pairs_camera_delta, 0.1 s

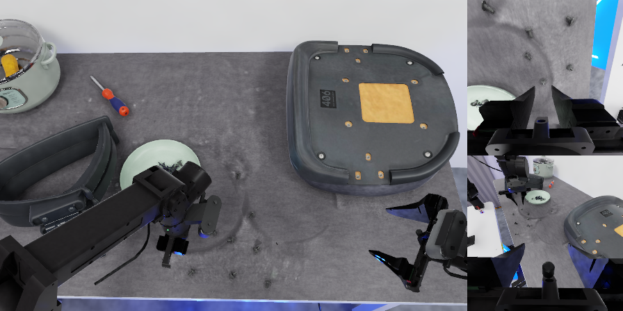R 275 140 681, -69 -8 72, 52 -75 41, 87. L -115 177 821, 2 50 87, -19 85 -49, 34. Camera 850, -2 -49 -87

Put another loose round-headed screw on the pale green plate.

R: position x=+0 y=+0 z=+0 rotation rx=+0.0 ry=+0.1 rz=+0.0 grip=+1 | L: position x=+0 y=+5 z=+11 rotation rx=+0.1 ry=-0.1 rz=+0.0 grip=+1
